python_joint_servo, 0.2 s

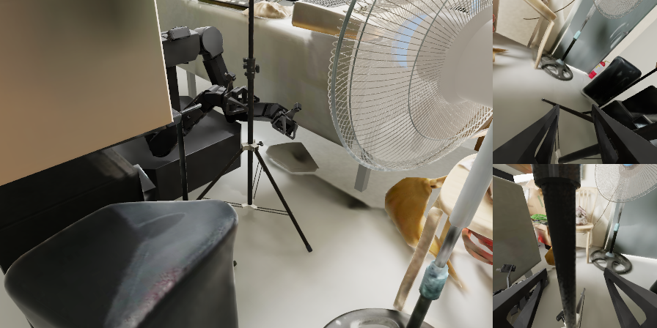R joints -28 -3 44 -112 4 -27 50, 472 50 -201, 94 33 -3, 33 -94 -1, 89. L joints 15 -12 6 89 57 -15 -43, 534 206 -366, 83 -54 -13, -37 -71 60, 49. Camera 1402 -814 394, -61 55 -56, 67 74 0
right.servo_j([-0.497, -0.054, 0.760, -1.948, 0.068, -0.472, 0.878])
right.gripper.move(0.089)
left.servo_j([0.259, -0.215, 0.101, 1.561, 0.988, -0.267, -0.743])
left.gripper.move(0.049)

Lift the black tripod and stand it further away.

right.servo_j([-0.509, -0.072, 0.789, -1.912, 0.081, -0.500, 0.870])
right.gripper.move(0.088)
